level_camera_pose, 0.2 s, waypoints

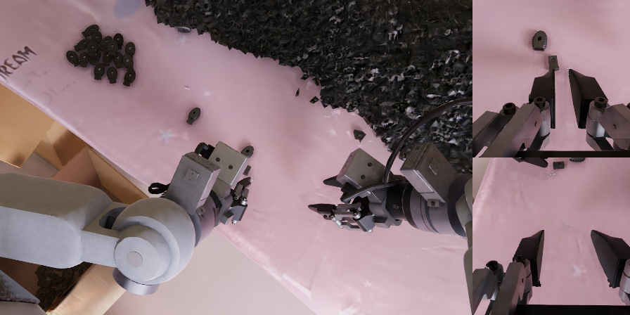R 125 934 418, -60 71 37, 52 0 85, 46. L 10 950 452, 37 70 60, 85 1 -53, 15. Camera 973, 0 89 46, 100 0 0
R531733354440571537552500585046 L502737363537570560585501447015

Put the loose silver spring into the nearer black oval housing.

R531733354439571537552500586046 L503738361537571561586500448015
